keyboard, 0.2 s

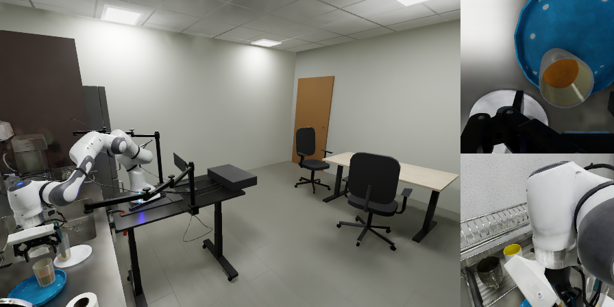R -820 679 782, 1 100 2, -83 2 -56, 88. Camera 984, 0 26 97, 100 0 0

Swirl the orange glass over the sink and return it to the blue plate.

> f22 s1
